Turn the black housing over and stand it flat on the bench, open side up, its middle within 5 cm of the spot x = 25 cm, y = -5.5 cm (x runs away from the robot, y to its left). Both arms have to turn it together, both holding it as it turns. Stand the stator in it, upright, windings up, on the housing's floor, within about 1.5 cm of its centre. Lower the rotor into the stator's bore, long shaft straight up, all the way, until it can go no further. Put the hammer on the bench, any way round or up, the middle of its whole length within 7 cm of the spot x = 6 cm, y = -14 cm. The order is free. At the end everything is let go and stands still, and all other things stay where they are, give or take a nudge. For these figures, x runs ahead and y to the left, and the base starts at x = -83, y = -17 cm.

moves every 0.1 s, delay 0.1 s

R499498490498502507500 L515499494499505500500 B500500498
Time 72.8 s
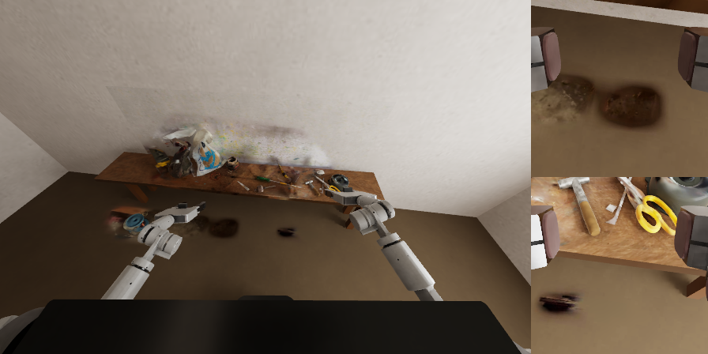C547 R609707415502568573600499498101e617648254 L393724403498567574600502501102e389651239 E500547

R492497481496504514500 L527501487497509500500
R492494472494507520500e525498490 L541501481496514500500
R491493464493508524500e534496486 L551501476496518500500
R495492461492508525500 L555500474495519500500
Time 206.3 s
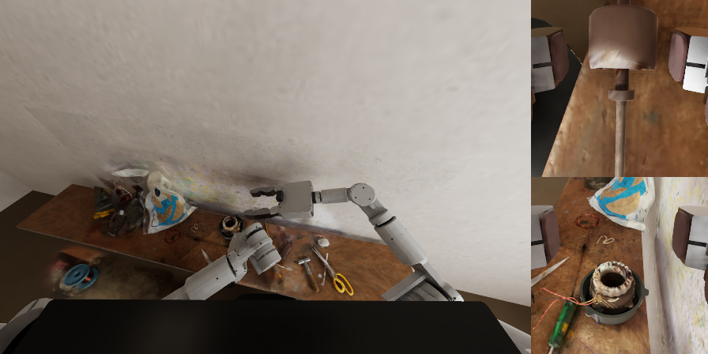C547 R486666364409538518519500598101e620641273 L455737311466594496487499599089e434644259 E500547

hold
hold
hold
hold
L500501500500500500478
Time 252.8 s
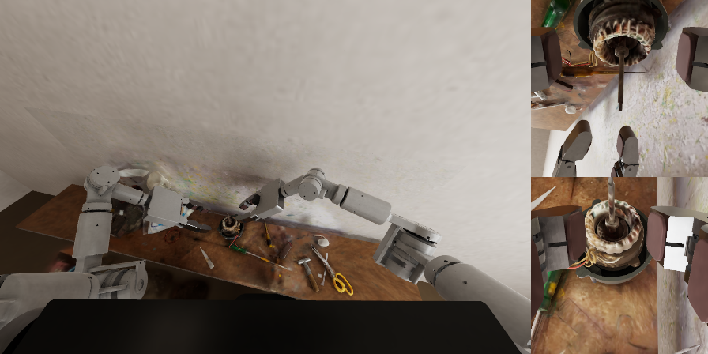C547 R472693368431571511517501599060e610618304 L429699363562577514479500598102e385641275 E500547

hold
hold
hold
hold
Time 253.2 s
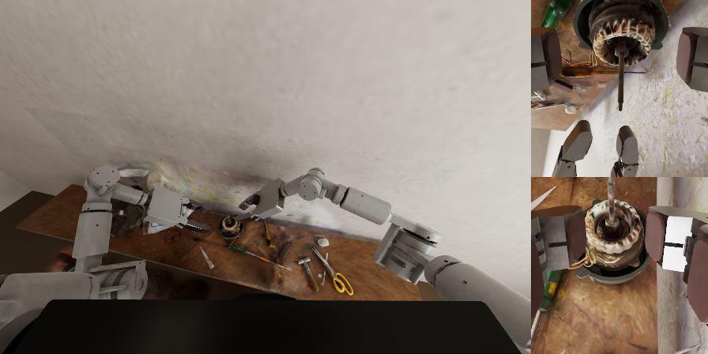C547 R472693368431571511517501599060e610618304 L429699363562577514479500598102e385641275 E500547

hold
hold
hold
hold
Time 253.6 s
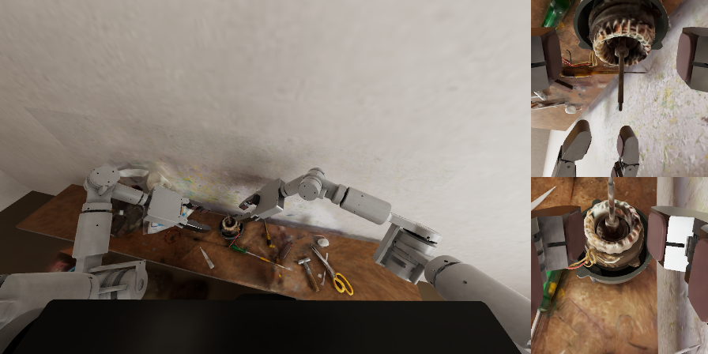C547 R472693368431571511517501599062e610618304 L429699363563577514479500598102e385641275 E500547

hold
hold
hold
hold
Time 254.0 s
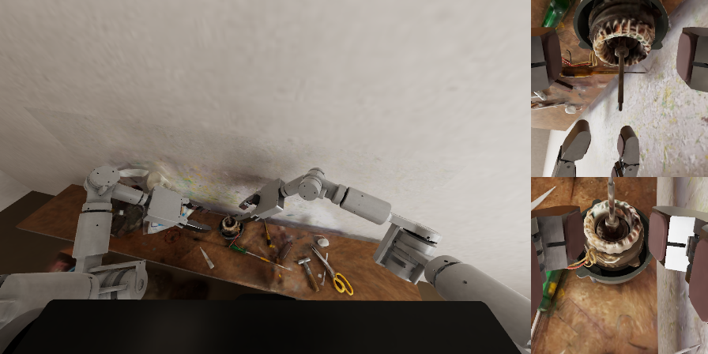C547 R472693368431571511517501599062e610618304 L429699363563577514479500598102e385641275 E500547

hold
hold
hold
hold
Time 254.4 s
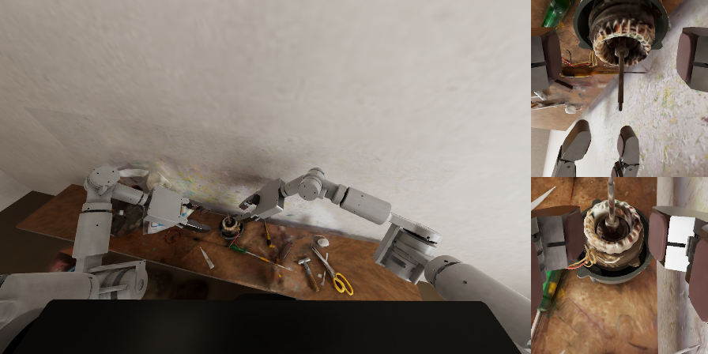C547 R472693368431571511517501599061e610618304 L429699363563577514479500598102e385641275 E500547

hold
hold
hold
hold
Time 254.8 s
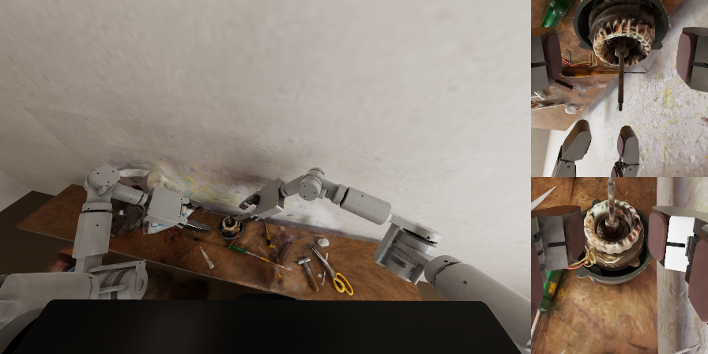C547 R472693368431571511517501599060e610618304 L429699363563577514479500598102e385641275 E500547

hold
hold
hold
hold
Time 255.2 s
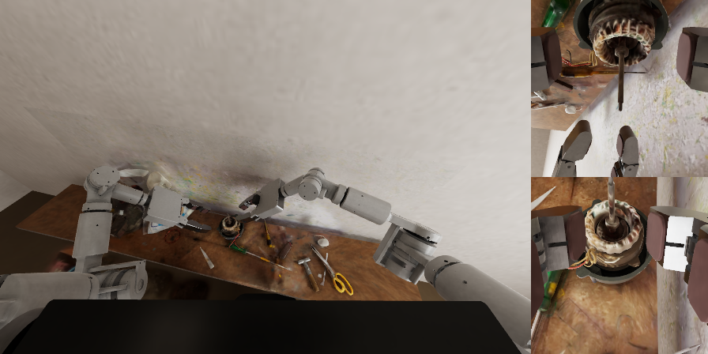C547 R472693368431571511517501599059e610618304 L429699363563577514479500598102e385641275 E500547

hold
hold
hold
hold
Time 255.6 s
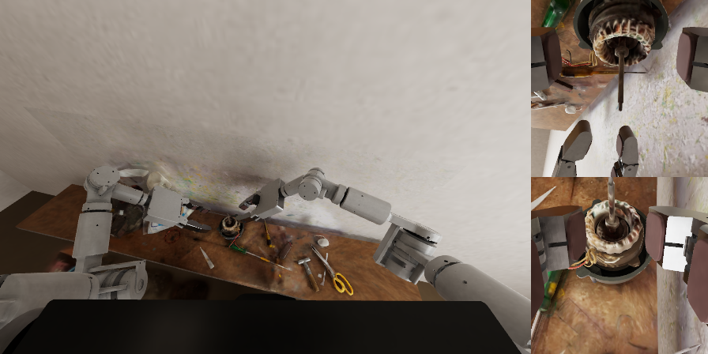C547 R472693368431571511517501599060e610618304 L429699363563577514479500598102e385641275 E500547

hold
hold
hold
hold
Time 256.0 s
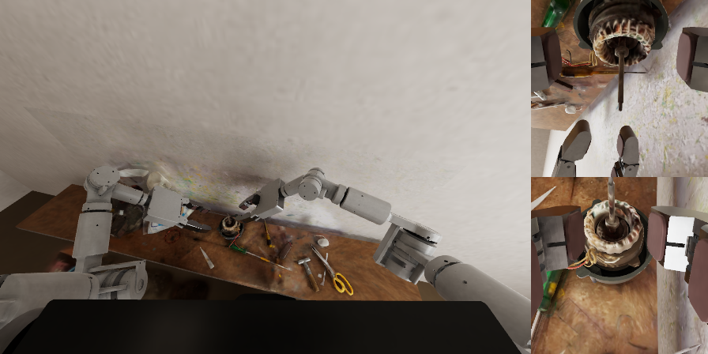C547 R472693368431571511517501599062e610618304 L429699363563577514479500598102e385641275 E500547

hold
hold
hold
hold
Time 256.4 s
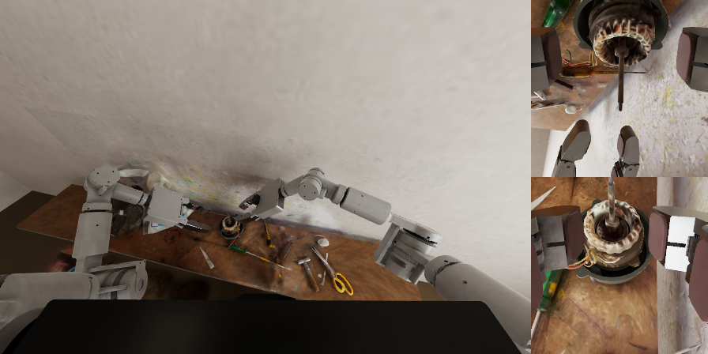C547 R472693368431571511517501599062e610618304 L429699363563577514479500598102e385641275 E500547

hold
hold
hold
hold
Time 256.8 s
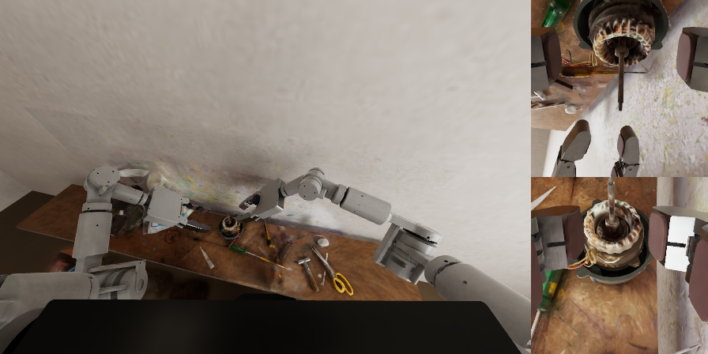C547 R472693368431571511517501599061e610618304 L429699363563577514479500598102e385641275 E500547

hold
hold
hold
hold
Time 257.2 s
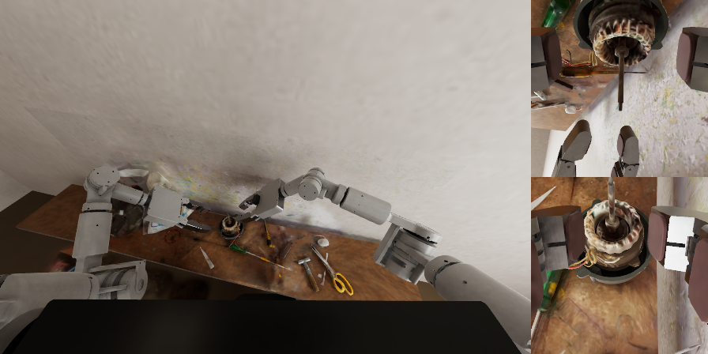C547 R472693368431571511517501599060e610618304 L429699363563577514479500598102e385641275 E500547

hold
hold
hold
hold
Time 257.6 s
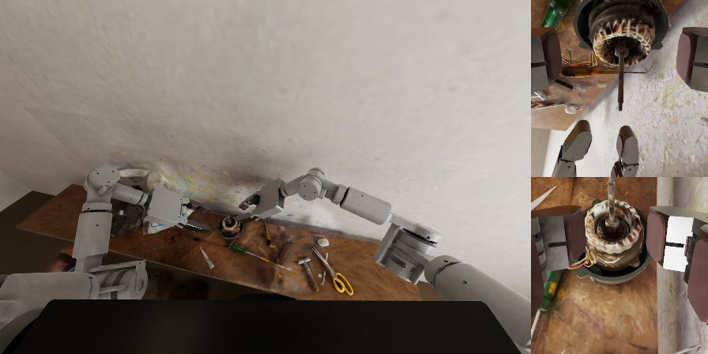C547 R472693368431571511517501599060e610618304 L429699363563577514479500598102e385641275 E500547

hold
hold
hold
hold
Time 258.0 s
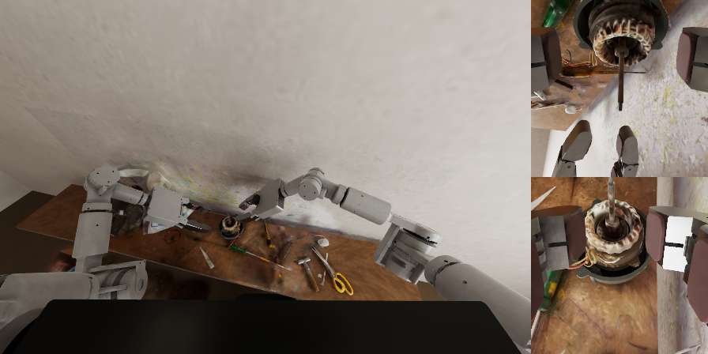C547 R472693368431571511517501599060e610618304 L429699363563577514479500598102e385641275 E500547

hold
hold
hold
R508502494506497498506
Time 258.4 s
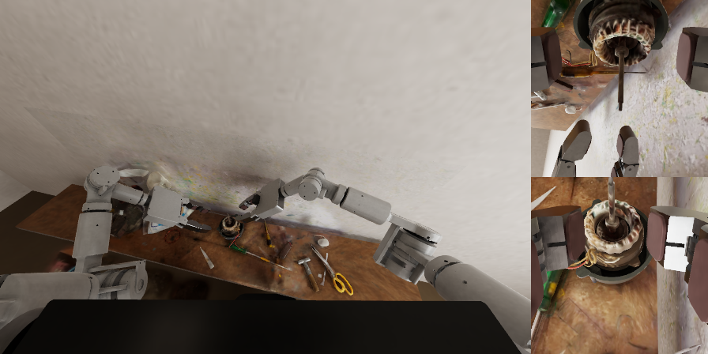C547 R472693368431571511517501599061e611618303 L429699363563577514479500598102e385641274 E500547

R516505488513494497500
R526511481519492495509
R533515477523490494511e532537454
R535515472525489493509e530542441
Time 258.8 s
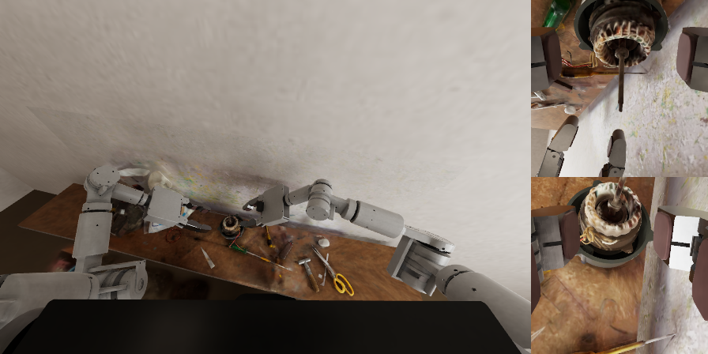C547 R479695363434572521505477597071e621624296 L429699363562577514479500598102e385641275 E500547

R535515471525490494508
R535515471526489493509
R537519470525489492508e535520433
R536518469523488491509e532515432
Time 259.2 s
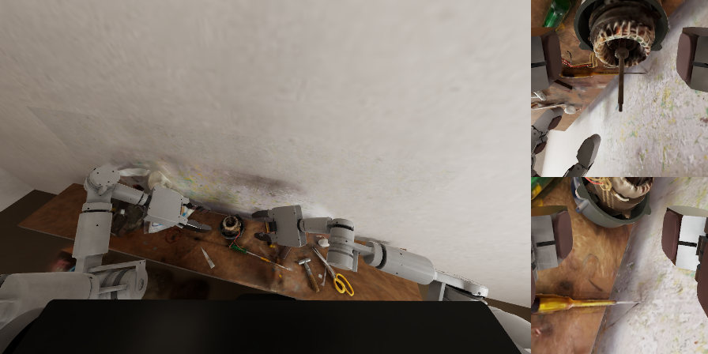C547 R494700354437567539486441580085e635636272 L429699363562577514479500598102e385641275 E500547

R537519469522488491507
R538519469521488489510
R539520468520488487507
R538519469518488485500
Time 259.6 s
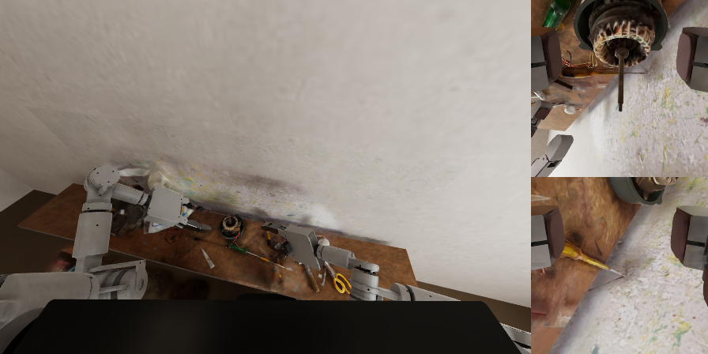C547 R509706343439561550463422551098e648638247 L429699363562577514479500598102e385641275 E500547

R539520469517488484500e520490453
R538518469516487482500e517489455
R539519468514488481500
R538518468513488480500
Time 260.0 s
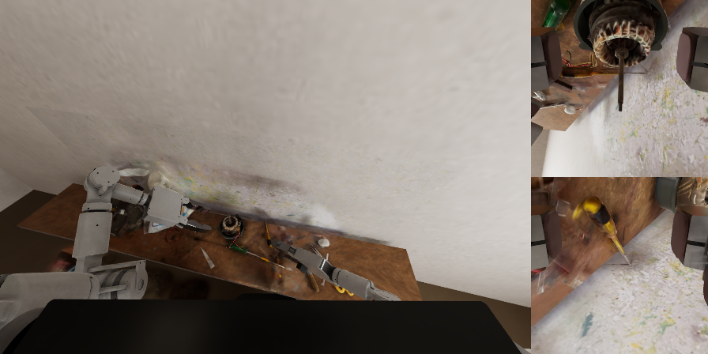C547 R524713329444563554436426521098e657634229 L429699363563577514479500598102e385641275 E500547

R538519467513488478505
R537518466512489476500e504491470
R538518467511489475500e499494467
R537518466511490475500
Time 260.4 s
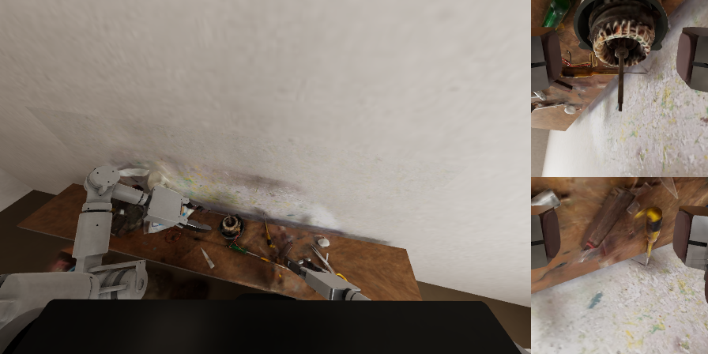C547 R542721317457569558413451494101e662629219 L429699363562577514479500598102e385641275 E500547

R537518466511490475500
R538520464511488474500
R539520464512488473500e495492471
R522512477506493485500e494495477
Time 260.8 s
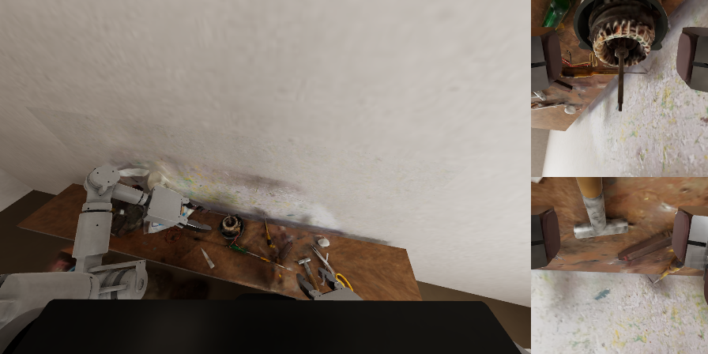C547 R557727304474571566404491473101e661627210 L429699363562577514479500598102e385641275 E500547

R505505490500499497500
hold
hold
hold
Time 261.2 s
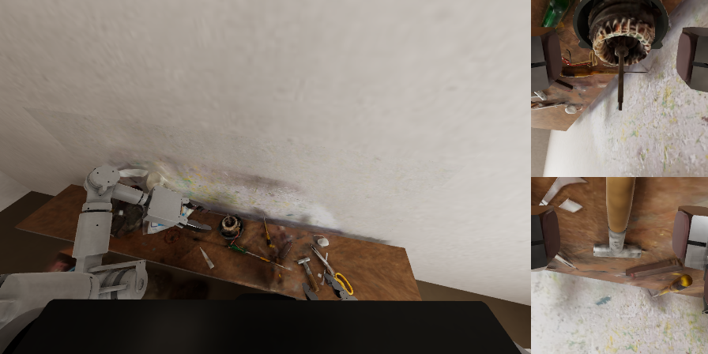C547 R562730297478571567405500469101e661625203 L429699361562577514479500598102e385641272 E500547

hold
R499501503503500501460
R497502506506500502460
R497504510509500502486
R496504513511500503479
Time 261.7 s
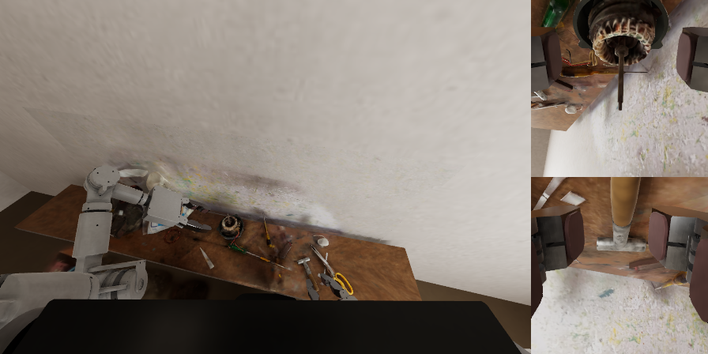C547 R562730299478568570405500470062e660626203 L429699361562577514479500598102e385641272 E500547

R495504513512500503500
R495505513513500503500
R495507511510499503500
R496508509507499502500
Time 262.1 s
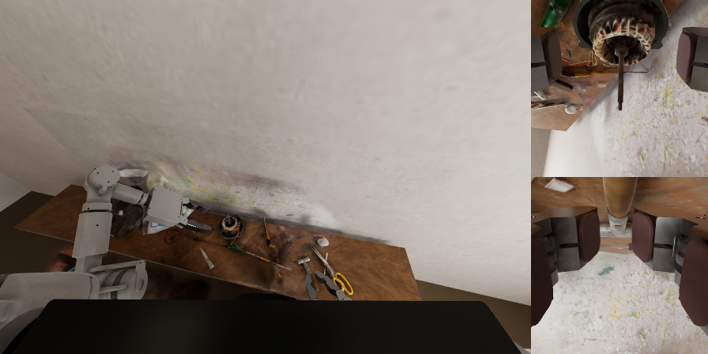C547 R560733304474552581405500470038e656631207 L429699361562577514479500598102e385641272 E500547

R499508505504500500500
R499509501
R499507500
R499504500500500500505
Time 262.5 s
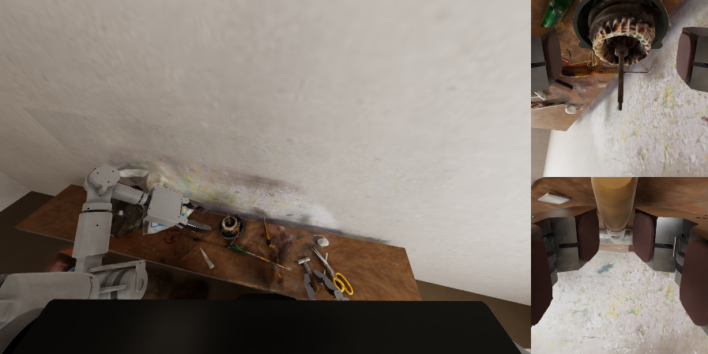C547 R559736306474547584405500470039e652634210 L429699361562577514479500598102e385641272 E500547

R500502500
hold
hold
hold
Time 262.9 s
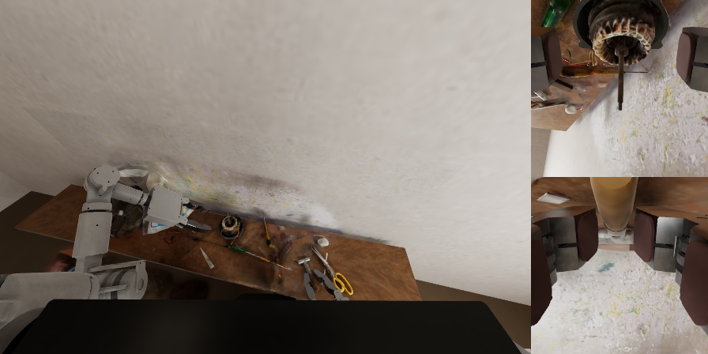C547 R559736307474547584405500470039e652634210 L429699361562577514479500598102e385641272 E500547

hold
hold
hold
R500501500500500500483
R499501502500500500483
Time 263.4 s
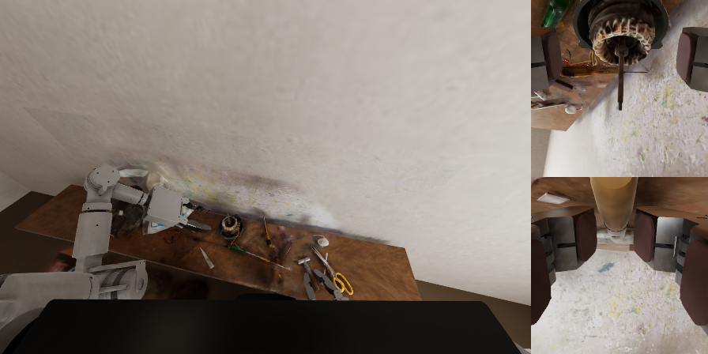C547 R559736307474547584405500470040e652634210 L429699361562577514479500598102e385641272 E500547

R499501503
R499500504
R499500504
R498501504
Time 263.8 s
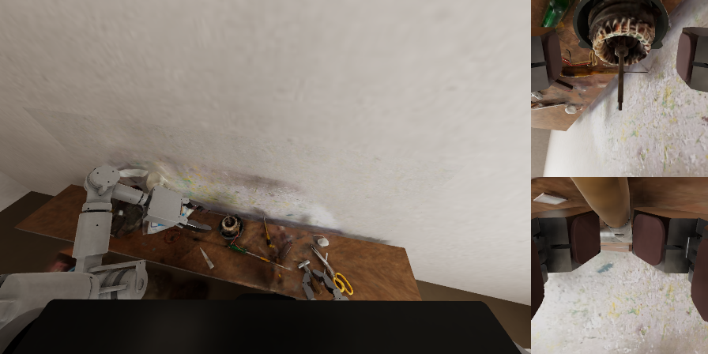C547 R558737307474547584405500470021e651635210 L429699361562577514479500598102e385641272 E500547

R499501504500500500505
R500500500
R500500500
R503505498
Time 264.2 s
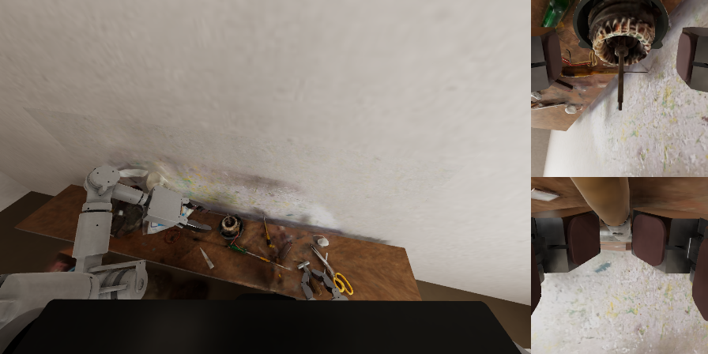C547 R557736308473547584405499470022e651635210 L429699361562577514479500598102e385641272 E500547

R501500496
R505499492
R503498495
R501500497
